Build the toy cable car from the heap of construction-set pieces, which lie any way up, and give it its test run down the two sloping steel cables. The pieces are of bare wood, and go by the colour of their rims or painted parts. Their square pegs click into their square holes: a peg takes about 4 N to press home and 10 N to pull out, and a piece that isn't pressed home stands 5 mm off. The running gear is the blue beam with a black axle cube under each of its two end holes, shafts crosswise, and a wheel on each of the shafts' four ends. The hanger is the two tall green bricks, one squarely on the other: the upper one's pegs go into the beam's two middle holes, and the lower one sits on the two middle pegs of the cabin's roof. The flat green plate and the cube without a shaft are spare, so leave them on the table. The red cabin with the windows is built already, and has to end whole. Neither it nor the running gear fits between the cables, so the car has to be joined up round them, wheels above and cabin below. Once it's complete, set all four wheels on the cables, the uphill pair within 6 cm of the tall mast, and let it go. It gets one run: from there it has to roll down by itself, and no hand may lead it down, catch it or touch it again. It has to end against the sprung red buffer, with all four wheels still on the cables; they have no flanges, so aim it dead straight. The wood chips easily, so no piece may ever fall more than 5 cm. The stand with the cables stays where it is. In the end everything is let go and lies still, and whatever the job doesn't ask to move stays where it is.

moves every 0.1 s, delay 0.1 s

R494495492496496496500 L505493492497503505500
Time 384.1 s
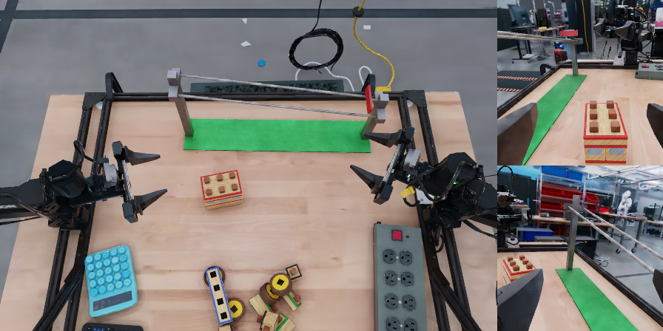C566 R557707353410494543543488589080 L448713342596505526526507404080

R488490484492492491500 L510486483495507510500
R484486480491490489500 L513482479494509512500
R483488481491491489500 L515483479494508512500
R481490480492491488500 L517484477495508512500
R480491479493491488500 L519485475495508512500
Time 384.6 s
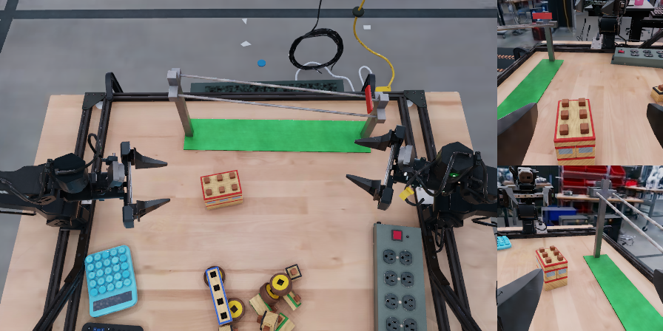C566 R550702345405513529528494596080 L454707333596524513513502401080

R479492478494492488500 L521489475496507513500
R477493477494492487500 L522490473496507513500
R476495475494492487500 L522493471497507513500
R477497475495493488500 L522495471498506513500
R485499483497495492500 L515495480499504508500
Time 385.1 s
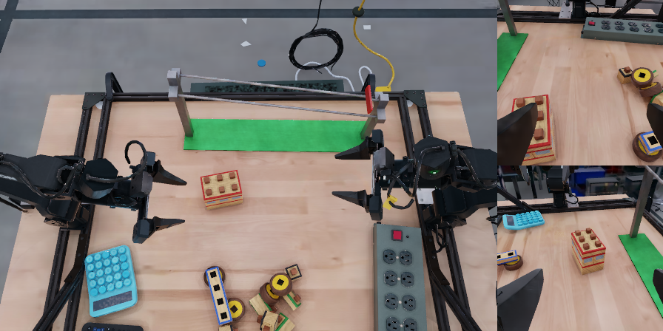C566 R540699333408537513514500599080 L464704320588548499500498400080

R485499482498495492500 L514498480499504507500
R481501478498495490500 L517501474499504509500
R484500481499496492500 L514500477500504508500
R485502481499496492500 L514502477500503508500
R483505476499495490500 L516504473500504509500
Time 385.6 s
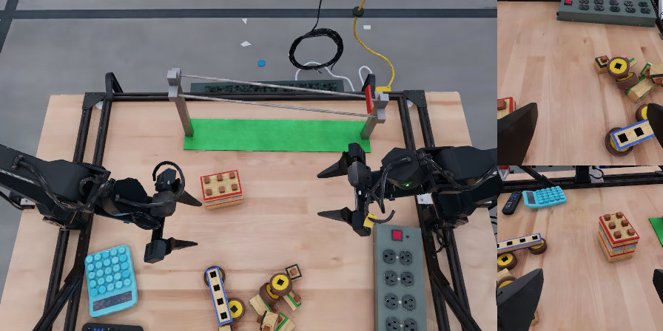C566 R531701323415552503505502600080 L472705309579561493494496400080

R484504477499496491500 L514505474500504508500
R485506477499497492500 L512506474501503508500
R485508474499496491500 L513509471501503509500
R486507474500495492500 L512508471501504508500
R487508474500496492500 L511510472501503508500
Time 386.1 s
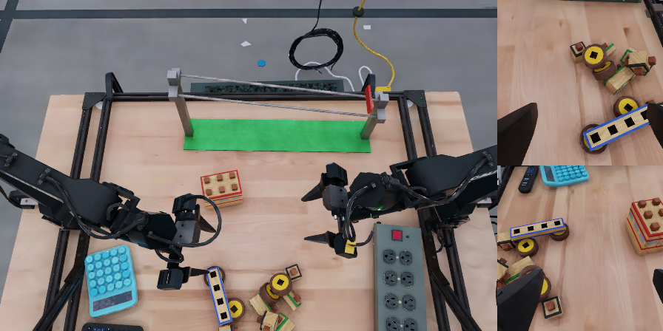C566 R524704311424565496498504600080 L478709295568572489489496401080

R486510472501496491500 L510512469502504508500
R487511472501496491500 L509513469502503508500
R489512471501496492500 L508514469502503508500
R491515470501496492500 L506516469503503507500
R491514471502497492500 L505516470503503507500
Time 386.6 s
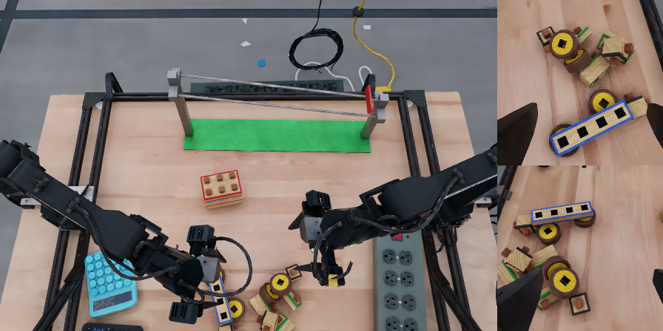C566 R518710297435576492491503600080 L482716280557582489483498401080

R494509482501498495500 L503510480502502505500
R496508485501498496500 L502503492
R497508486502498496500 L501499498
R498508485502498496500
R498506489
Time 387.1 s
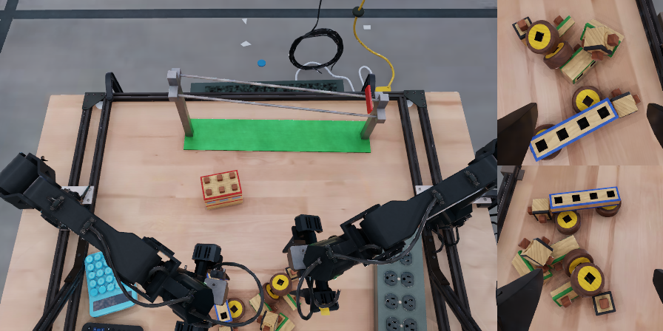C566 R516715287443582491487501599080 L483720274551585490481499402080

R498506491500499498500
R498505493
R498503493500499498500
R499502494
R498501495
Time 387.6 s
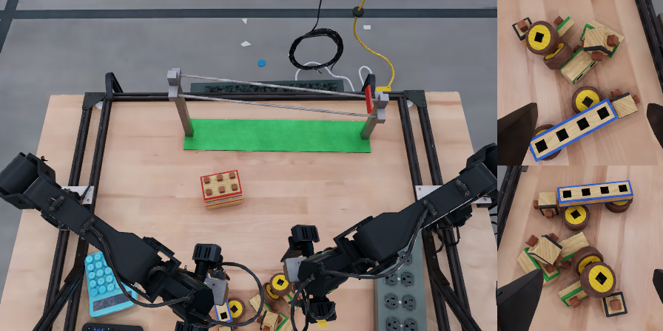C566 R515718283446584492485500599080 L483720274552585490481499402080

R499502496501500499500
R499503495
R498501496
R498501499
hold
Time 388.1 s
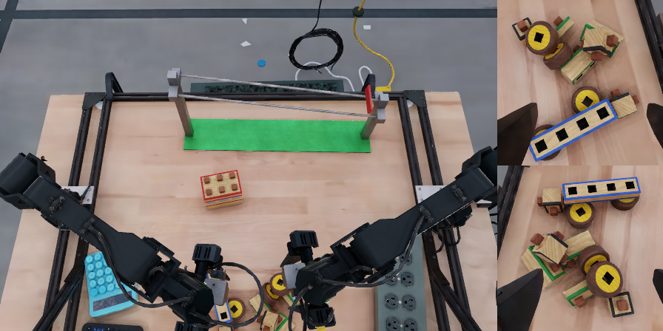C566 R515719281447585492485500599080 L483720274552585490481499402080

hold
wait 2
R498505498499494498500 L487500508
R496511494498489497500 L474499515
R496513493498488496500 L471501515
R496512493498488497495 L471503515
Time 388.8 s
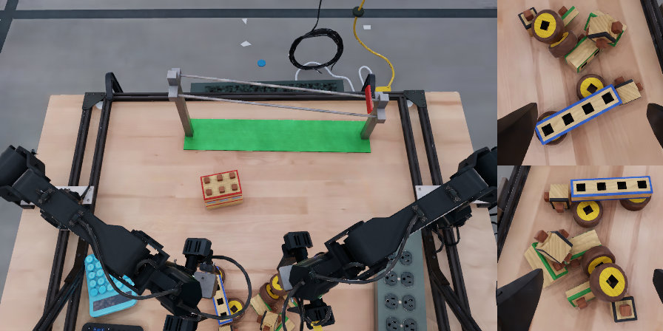C566 R514723279451586485475503597080 L476719278552585490481499402080

R495511493497487498495 L470504517
R495512494498488498500 L472505516
R495512494497486499500 L485502508
R495513493496484499500 L495501502
R495514492494482500495
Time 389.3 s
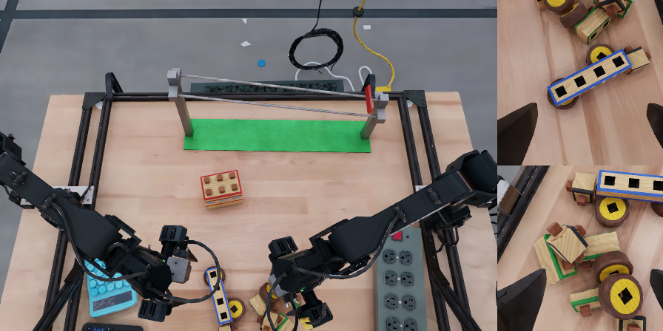C566 R512728277458586472456508590076 L466720283552585490481499402080

R495514492494482500495
R496512494494482502495
R496511495493482502500
R496510495492483503500
R496508495492483504500
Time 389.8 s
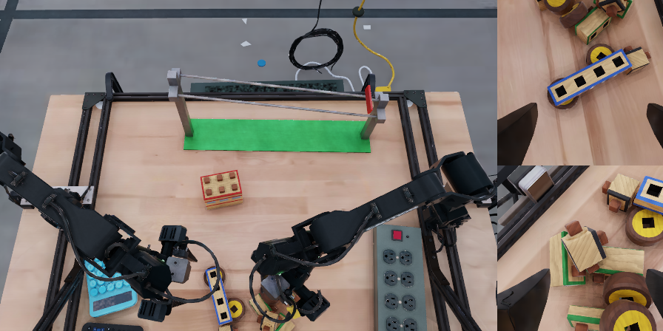C566 R510734274469581451431517571070 L466720283552585489481499402080

R498505498496490503500
R499505499496490504495
R498505498494489505495
R498504499494490504500
R498503500494491504500
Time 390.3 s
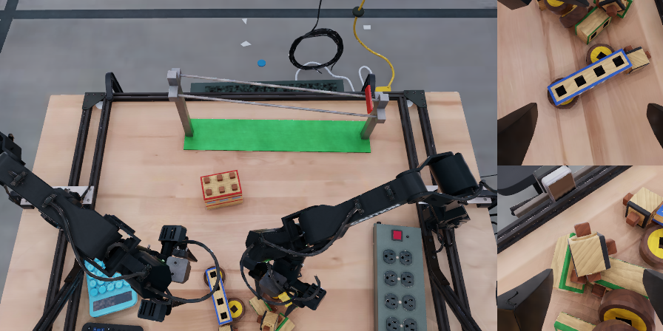C566 R508737273475572435416518552065 L466720284552585490481499402080

R498503499493489506500
R498503501494490505500
R499503501494490506500
R499502501492488508500
R499501501494492507500
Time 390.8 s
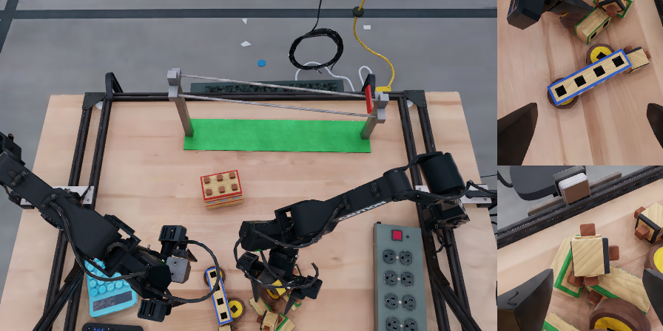C566 R508738273480563425408515537065 L466720283552585489481499402080

R500501500498497502500
hold
hold
hold
hold
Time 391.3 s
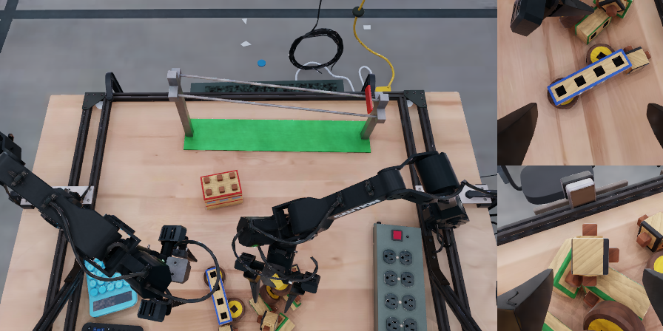C566 R508739273482560422406513531065 L466720283552585489481499402080

R498504494
R496507487
R496510484
R496511485
R496511485
R496512486
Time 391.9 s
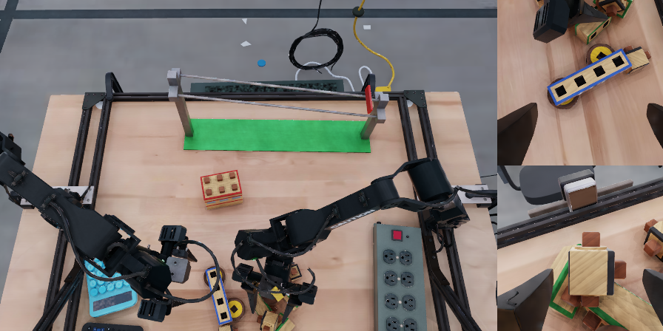C566 R506743267482560422406512531065 L466720283552585489481499402080

R498507491500500499460
R499502498500500499460
R500500500500500500460
R500501500500500500460
R501501499500500500460
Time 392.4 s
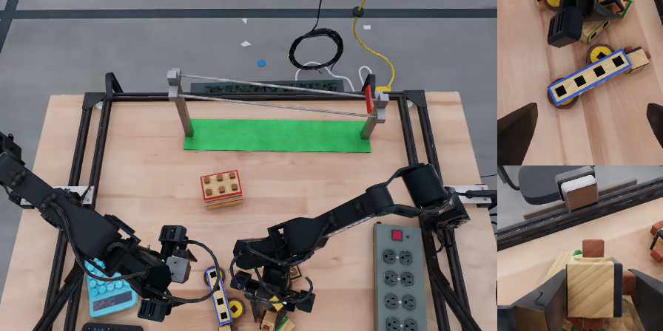C566 R505745264482560422406513531043 L466720283552585489481499402080

R500500500500500500460
R500491500
R500480501
R501474500
R501475500
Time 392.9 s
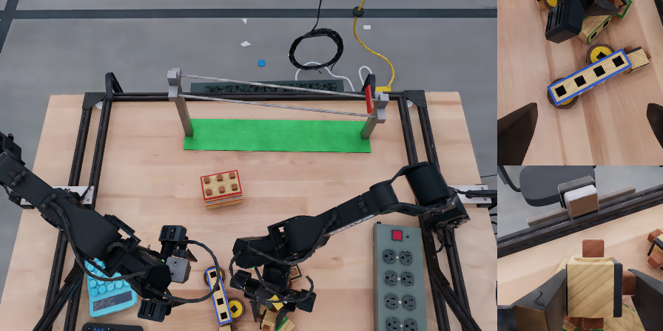C566 R505741264482560422406513531043 L466720283552585489481499402080

R501485500
R500494500
hold
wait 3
R502494514506500502490
R504489527512500503490
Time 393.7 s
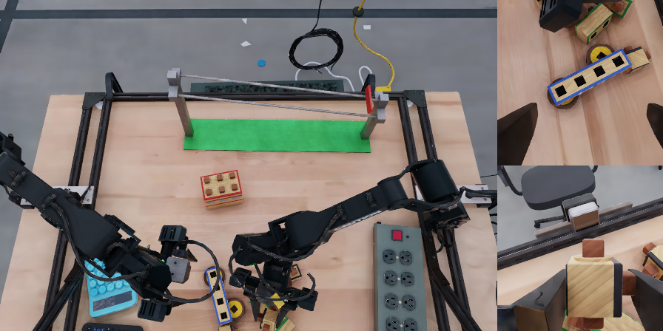C566 R505735265482560422406512531043 L466720283552585489481499402080

R502488528513500503490
R505488527512499502490
R510486529512497502490
R510486530512497502490
R511492531514496501490
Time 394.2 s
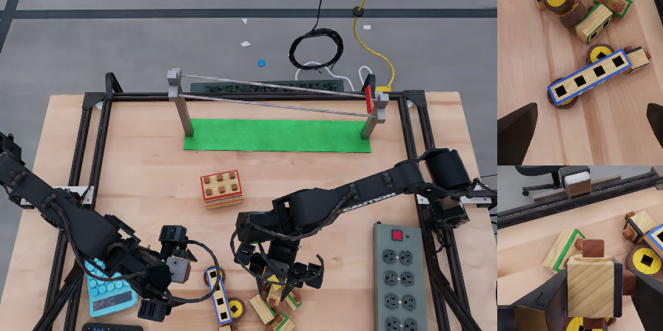C566 R508729279481575436405502530043 L466720283552585489481499402080

R512494534515495500490
R509496526512496500490
R502509522510496500490
R498524521511495498490
R497527522511494498490
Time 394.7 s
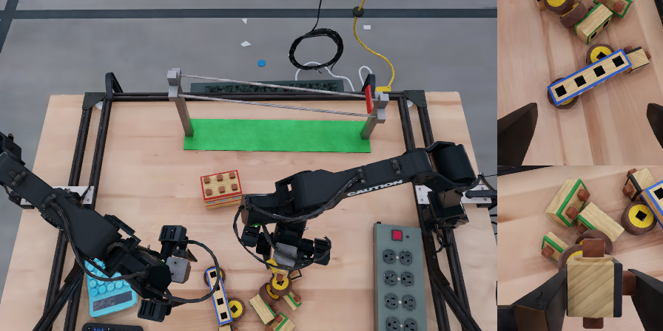C566 R512729292486586451403497523043 L466720283552585489481499402080

R497526521510494498490
R497528521510493498490
R498529522511493497490
R499529521511493497490
R500530522510493497490
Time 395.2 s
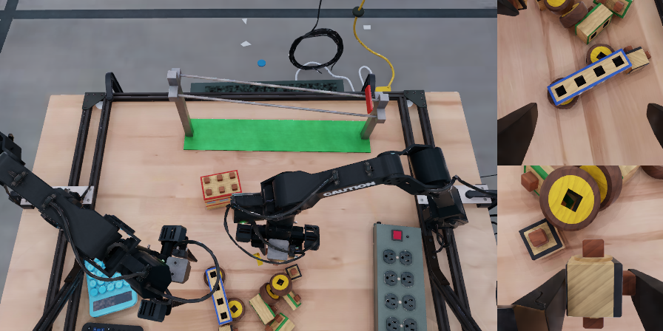C566 R511743303494594467401498510043 L466720283552585489481499402080

R500526519508493497490
R500521511504496498490
R500519503
R500515500
R500509499
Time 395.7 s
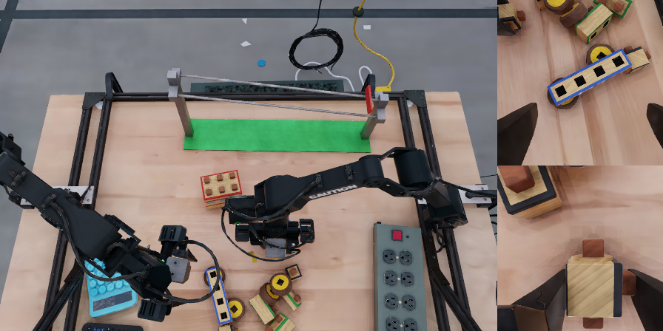C566 R511754309500597475400501503043 L466720283552585489481499402080

R500503500
R500502500
R500501500501500500514
R500501500500500500514
R500501500500500500513
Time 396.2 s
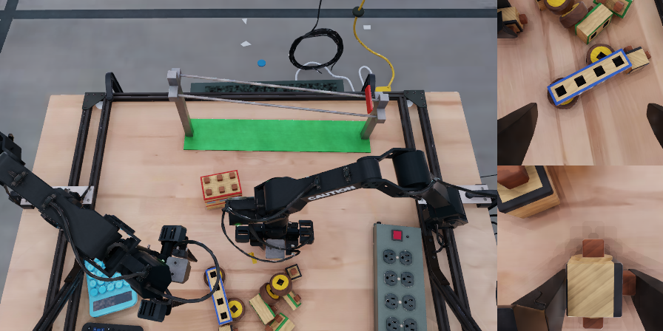C566 R511756309500597475400500503054 L466720283552585490481499402080

hold
hold
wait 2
R500489504
R500478506
R500472507
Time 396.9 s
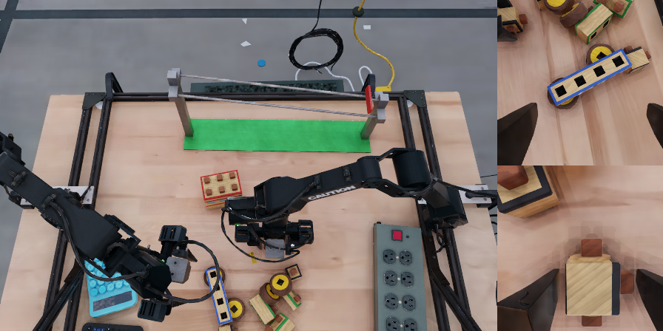C566 R511753310500597475400500503056 L466720283552585490481499402080

R501472506
R500482505
R500493501
hold
hold
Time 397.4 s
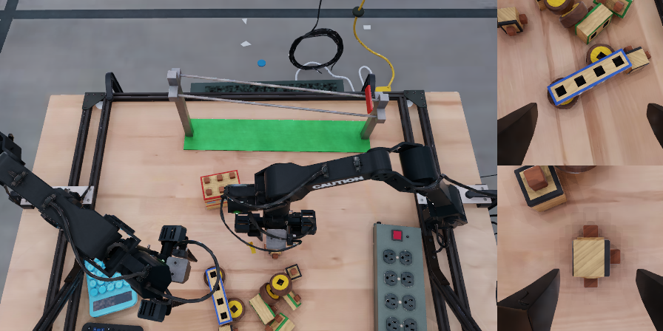C566 R511745312500597475400501503056 L466720283552585490481499402080

hold
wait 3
R514494502 L514500493502504501500
R527488505 L526502485503508502500
R532486506 L530501481504510502500
R532489505 L530504482503510503500
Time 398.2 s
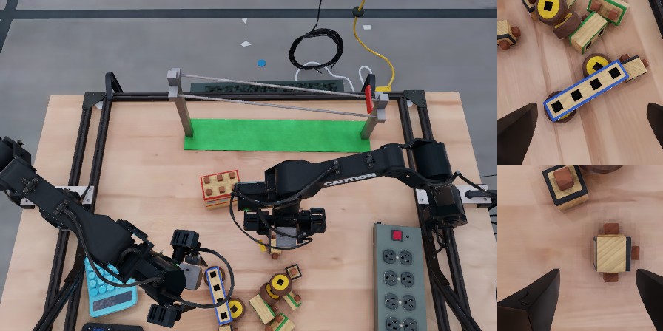C566 R518742313500597475400501503056 L472720280550586488475501403080

R534490505 L531506483503510502500
R534491505 L530508484503510502500
R520495503 L530510484503510502500
R506498501 L531513484502510502500
L530514486502510502500
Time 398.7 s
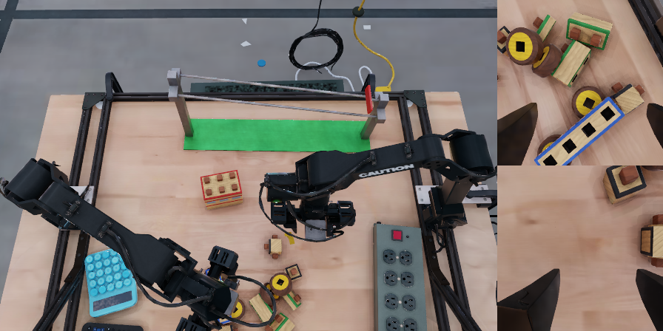C566 R531737315500597475400501503056 L487725272544589485459504409080

L529517487502510502500
L529519488502510502500
L527519490502510501500
L517512493501507501500
L513510496501505500495
